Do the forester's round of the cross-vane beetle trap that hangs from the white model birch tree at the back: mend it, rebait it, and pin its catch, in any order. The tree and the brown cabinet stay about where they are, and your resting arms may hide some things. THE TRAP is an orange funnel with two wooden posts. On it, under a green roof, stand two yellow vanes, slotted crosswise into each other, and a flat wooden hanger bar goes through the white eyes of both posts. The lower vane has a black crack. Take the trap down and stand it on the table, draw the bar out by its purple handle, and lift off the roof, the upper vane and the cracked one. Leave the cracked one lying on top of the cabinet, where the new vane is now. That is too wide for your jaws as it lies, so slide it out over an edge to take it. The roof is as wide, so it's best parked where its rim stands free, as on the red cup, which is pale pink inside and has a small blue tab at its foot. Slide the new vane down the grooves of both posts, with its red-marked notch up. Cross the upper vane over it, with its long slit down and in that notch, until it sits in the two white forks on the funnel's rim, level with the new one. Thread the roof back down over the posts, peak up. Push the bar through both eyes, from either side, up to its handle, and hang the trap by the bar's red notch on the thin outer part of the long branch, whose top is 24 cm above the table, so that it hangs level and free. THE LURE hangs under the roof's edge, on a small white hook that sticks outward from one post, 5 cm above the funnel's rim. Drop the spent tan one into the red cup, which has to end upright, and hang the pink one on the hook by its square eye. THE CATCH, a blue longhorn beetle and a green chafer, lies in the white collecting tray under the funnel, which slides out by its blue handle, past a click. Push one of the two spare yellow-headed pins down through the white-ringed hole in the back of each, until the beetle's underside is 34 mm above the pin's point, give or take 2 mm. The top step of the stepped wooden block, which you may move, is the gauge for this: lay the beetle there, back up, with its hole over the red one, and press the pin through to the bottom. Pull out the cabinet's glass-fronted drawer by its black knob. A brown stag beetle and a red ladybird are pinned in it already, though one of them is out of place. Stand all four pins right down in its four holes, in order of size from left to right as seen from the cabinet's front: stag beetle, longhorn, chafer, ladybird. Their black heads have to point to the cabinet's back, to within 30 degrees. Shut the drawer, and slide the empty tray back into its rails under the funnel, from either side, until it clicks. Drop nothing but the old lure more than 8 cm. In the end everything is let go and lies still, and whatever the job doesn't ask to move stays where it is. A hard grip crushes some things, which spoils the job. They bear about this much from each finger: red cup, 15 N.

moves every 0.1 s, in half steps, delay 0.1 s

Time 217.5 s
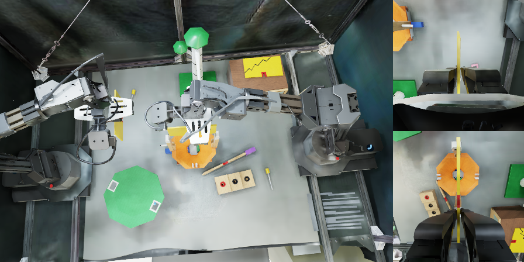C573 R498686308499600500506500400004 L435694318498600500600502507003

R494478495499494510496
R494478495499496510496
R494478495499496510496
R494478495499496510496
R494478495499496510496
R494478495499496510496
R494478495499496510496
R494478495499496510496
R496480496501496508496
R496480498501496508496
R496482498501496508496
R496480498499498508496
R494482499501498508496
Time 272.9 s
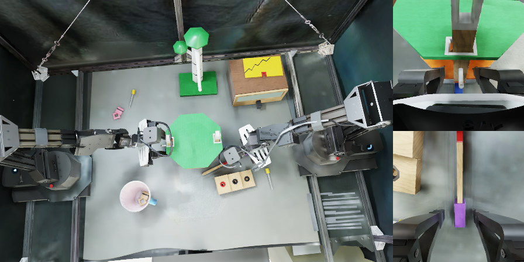C573 R544753306497600501543502410041 L475731307579561504493502600041

R506504503 L518498498
R506504503 L514498499
R504502504 L514496499
R504502504 L512496499
R506504503 L512496499
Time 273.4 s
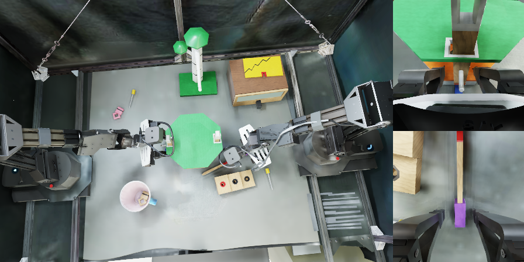C573 R545753306497600501543502410041 L476732307579561504493502600041

R504502504 L512496499
R504502504 L512496499
R504502504 L512494499
R504502504 L512496499
R504502504 L512496501
R504502504 L512496501
R504502504 L510496499
R504502502 L510496499
R504502502 L510496499
R504502502 L510496499
R504502502 L510498499
R504502502 L510496499
R504502502 L510496499
R504502502 L508496499
R504502502 L508498499
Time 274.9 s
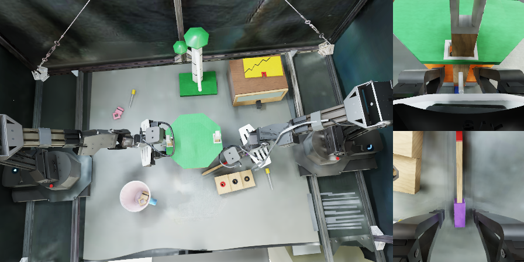C573 R545753306497600501543502410041 L476731307579561504494502600041

R504502502 L508498499
R504502502 L508498499
L508496499
R504502502 L506496501
L506498501
R502502502500500500460 L506498501498500498460
R502502502500500500460 L506498499498500498460
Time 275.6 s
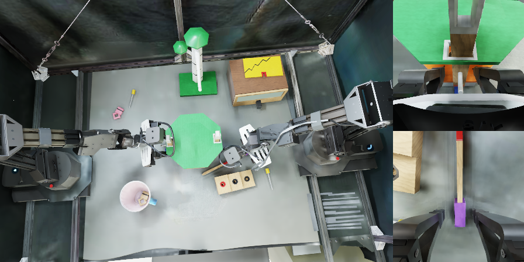C573 R545753306497600501543502410027 L476731307580560503494502600028

R500500502500500500473 L504500502498500498472
R500500502500500500484 L502500502498498500481
R500500502500500500485 L502502502498498500481
R500500500500500500485 L500502502498498500481
L500504500
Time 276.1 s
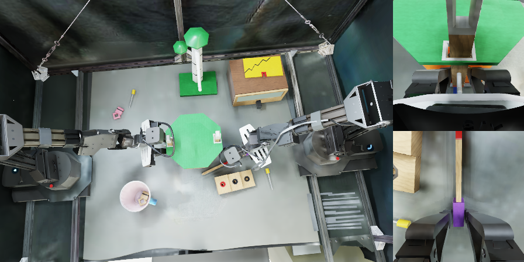C573 R545753306497600500543502410016 L477731306580560503494503600020

L498504500
R502482500 L498504502
R502464500 L498506500
R514452505 L498506500
R523450508500504504490 L498504500
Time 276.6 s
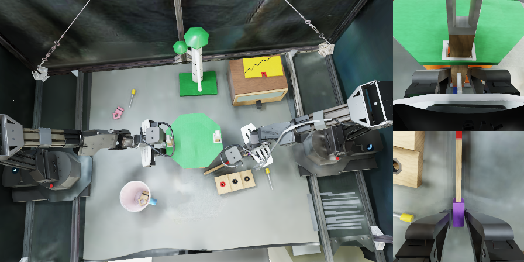C573 R547751306499600501543501410016 L477731306580560503494503600020

R547464512500506502490 L498506500
R567480512498508500490 L498506500
R569490512498508500490 L498506500
R569486512498510500490 L498506500
R573480512498512500490 L498504500
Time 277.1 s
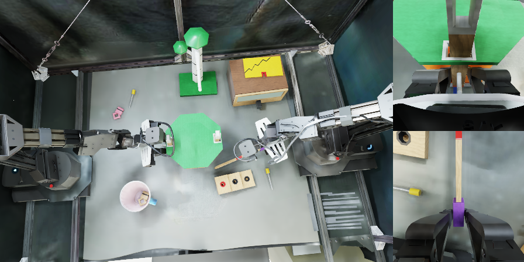C573 R558744309498600500538501408016 L477731306580560503494503600020

R577478509498514500490 L498506500
R557458509500514500490 L498506500
R535436509500516500490 L498506500
R523424510500516500490 L498504500
R511416513500518502490 L498504500
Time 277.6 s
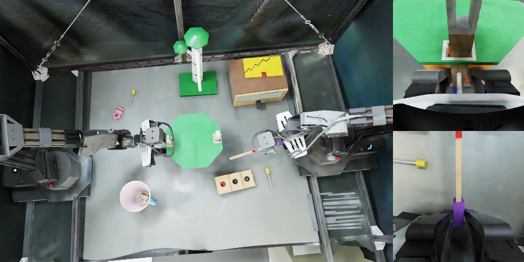C573 R572734311498600500527500404016 L477731306580560503494502600020

R505414514500520502490 L498506500
R503412514500520502490 L498504500
R503412512498518502490 L498506500
R503418510498516502490 L498504500
R501432508498514502490 L498504500
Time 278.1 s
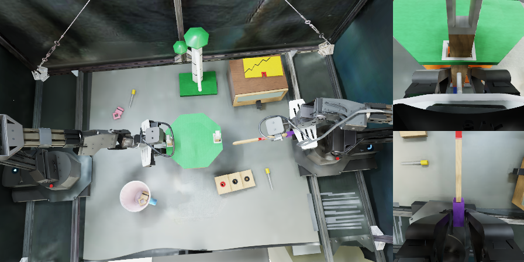C573 R575717314498600500514500401016 L477731306580560503494502600020

R494444505498512502490 L498506500
R488452503498510502490 L498504500
R486462503498506502490 L498504500
R480476502 L498506500
R476486500 L498506500
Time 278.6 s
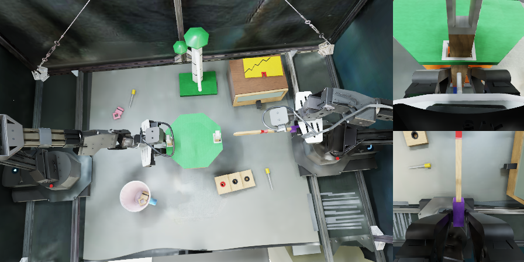C573 R574709314497600499508499400016 L477731306580560503494503600020

R474490498 L498504500
R472490498 L498504500
R472492498 L498504500
R472494498500502502490 L498504500
R476494496 L498504500
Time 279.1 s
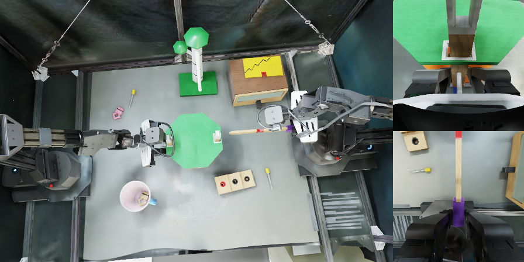C573 R571708314498600499506499400016 L477731306580560503494502600020

R480492498 L498506500
R486492499
R488494499 L498504500
R488492499 L498504500
R488492501 L498506500
R490492501 L498506500
R490492499 L498504500
R490492501 L498506500
R490494501 L498504500
R490494501 L498506500
R490494501 L498506500
R490492501 L498506500
R490492501 L498506500
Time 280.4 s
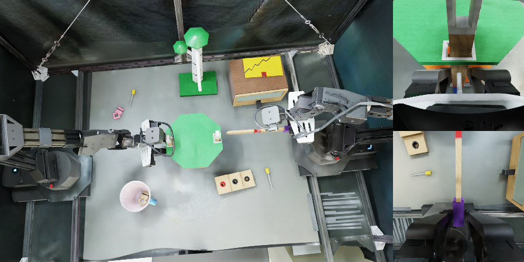C573 R569708314497600499506499400016 L477731306580560503494503600020

R492494499 L498506500
R494494499 L498504498
R494494499 L498504500
R494494501 L498504502
R494494501 L498504500
R494494501 L498504500
R494494499 L498504500
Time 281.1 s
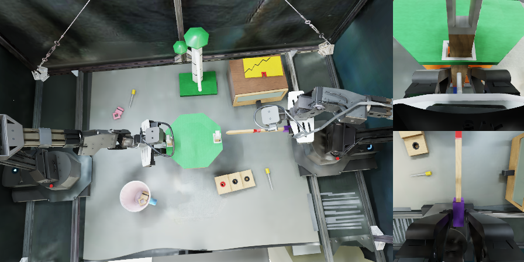C573 R569708314497600499506499400016 L477731306580560503494503600020

R494496499
R496498498 L498504500
R494496499 L498506500
R496498500 L498504500
R496498500
R490496501 L498504500
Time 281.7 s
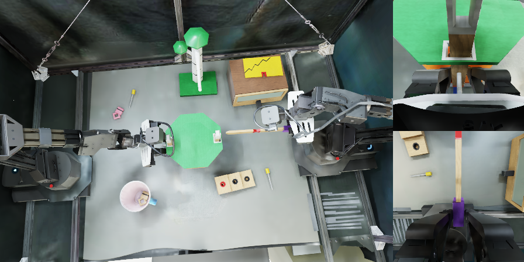C573 R569708314497600499506499400016 L477731306580560503494503600020

R484496501500498502490 L498504500
R480496502 L498504500
R484494501500496502490 L498504500
R490496501 L498504500
R494496499 L498504500
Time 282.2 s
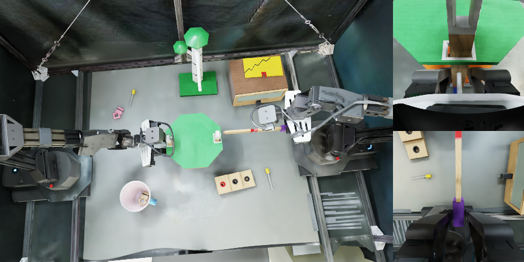C573 R566708314497600499507499400016 L477731306580560503494503600020

R494496501 L498504500
R496498500 L498504500
R496498500 L498506500
R496498500 L498504500
R496498500 L498504500
R496498500 L498504500
R496498500 L498504500
R496496500 L498504500
R496496500 L498504500
R498498498 L498504500
L498504500
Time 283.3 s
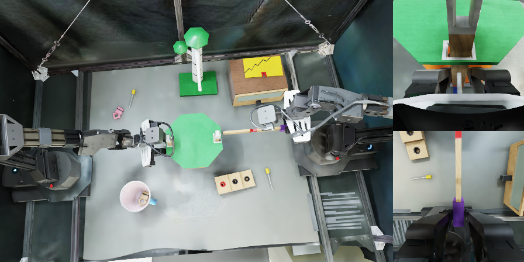C573 R566707314496600498508499400016 L477731306580560503494503600020

L498504500
L498504500
L498504500
L498504500
L498504500
L498504500
L498504502
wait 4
R494500501
R488500501
R488500499
R488500499
R488500499
R488500499
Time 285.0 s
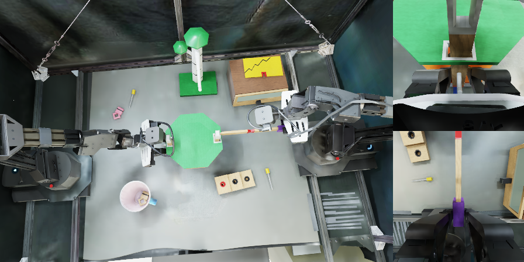C573 R563707314496600498508499400016 L477731306580560503494503600020

R488502499
R486500499
R484500499
R484500499502500498490
R486500501
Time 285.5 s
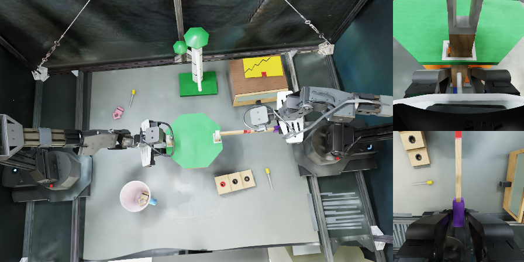C573 R560707314497600498508499400016 L477731306580560503494503600020

R486500501
R486502501
R488502501
R486502501
R484500499
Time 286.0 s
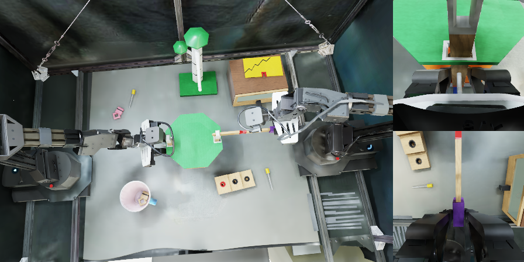C573 R557708313497600499508499400016 L477731306580560503494503600020

R488500499
R488500501
R486502501
R486500501
R486500501
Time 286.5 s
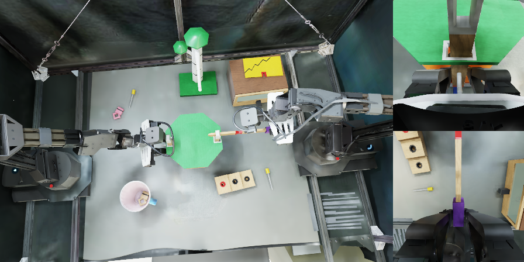C573 R554708313498600499508499400016 L477731306580560503494503600020

R486500499
R488500501
R486500499
R486500499
R486498501
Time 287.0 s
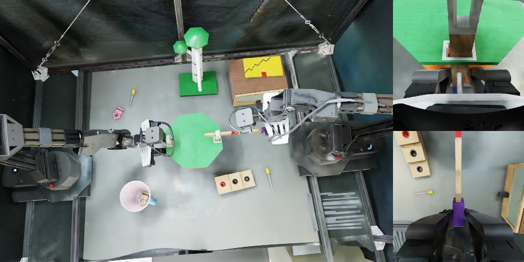C573 R551708313498600499508499400016 L477731306580560503494503600020

R488500501
R484500501
R486498501
R486498501
R486498499
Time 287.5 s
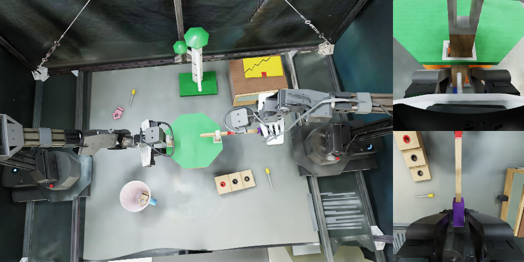C573 R548708313498600499508499400016 L477731306580560503494503600020

R486498501
R486498499
R484498499
R486498501
R486498501
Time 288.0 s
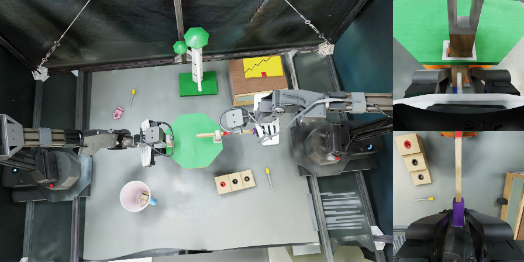C573 R545708312498600499508499400016 L477731306580560503494503600020

R486498501
R488498501
R486498501
R486498501
R486498499
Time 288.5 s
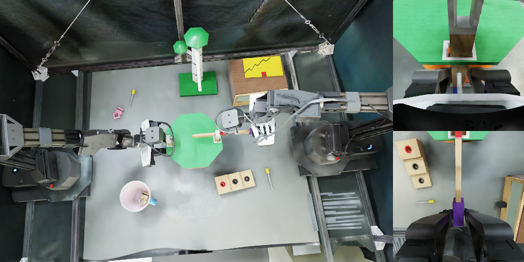C573 R541708312498600499508499400016 L477731306580560503494503600020

R486498499
R486498501
R488498501
R486498501
R486498499
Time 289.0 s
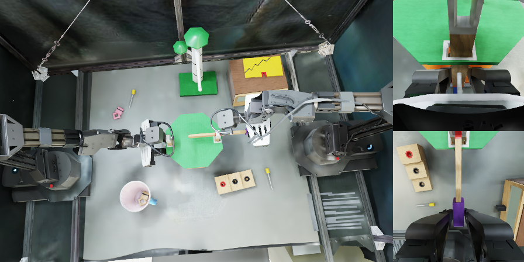C573 R539708312498600499508499400016 L477731306580560503494503600020

R488496499
R486496499
R484498499
R500500500500500500490
R500500500
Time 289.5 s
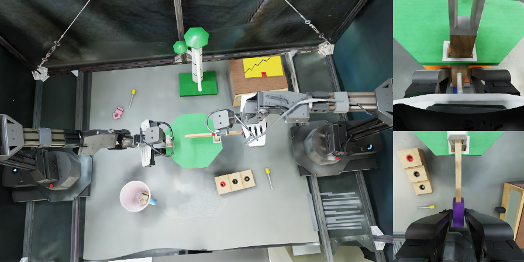C573 R536708312498600499508499400016 L476731306580560503494504600020

hold
hold
R496496500
R492494501502500498490
R492494501
R490494499
